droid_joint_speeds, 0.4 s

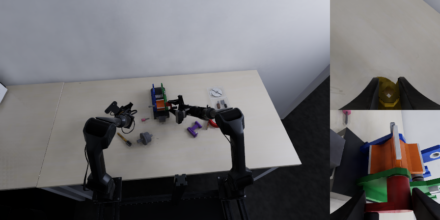R joints 17 132 -67 -57 -50 -39, 450 -17 71, 48 81 -33, 49 7 87, 51. L joints -19 114 -50 -81 -34 20, 430 286 62, 67 36 -65, 66 -68 30, 23. Camera -173 20 1005, 54 0 -84, -2 -100 -1

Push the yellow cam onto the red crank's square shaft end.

[0.00, 0.00, 0.00, 0.00, 0.00, 0.00, 0.90, 0.35, -0.05, -0.18, -0.04, 1.31, -0.69, 1.00]
